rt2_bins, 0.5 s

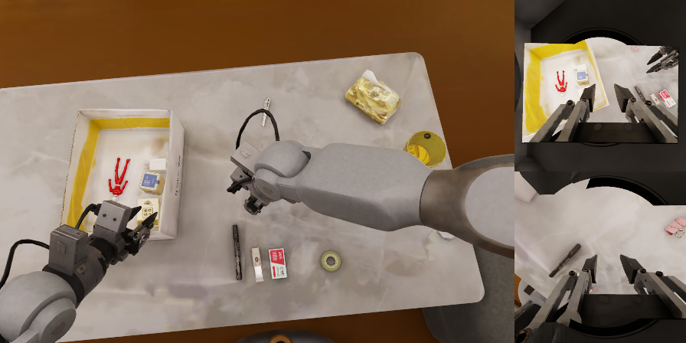R 505 22 66, 3 14 -99, 72 -68 -7, 44. L 477 255 196, 57 -32 -76, -43 -90 5, 38. Camera 317 37 955, 29 -3 -96, -10 -100 0

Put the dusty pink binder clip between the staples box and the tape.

0 170 105 129 134 112 195 138 128 128 128 128 128 128 156
